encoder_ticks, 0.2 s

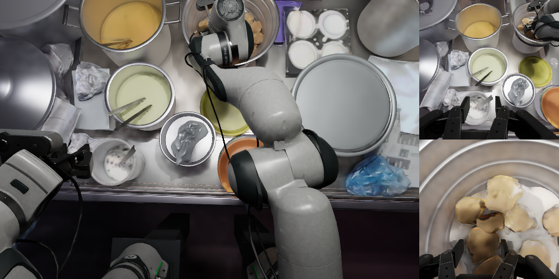R joints 11 72 5 -55 -5 146 -3, 830 -6 188, 32 10 -94, 31 -95 0, 62. L joints 14 -65 -2 -163 -9 126 17, 345 274 593, 48 2 -88, -2 -100 -3, 44. Camera 307 -11 1113, 13 2 -99, 3 -100 -1
2177,2865,2101,1421,1993,3709,2018,62,2212,1312,2021,192,1945,3483,2244,44

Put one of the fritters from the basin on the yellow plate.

2176,2884,2103,1447,1994,3702,2013,61,2212,1312,2021,192,1945,3483,2244,44
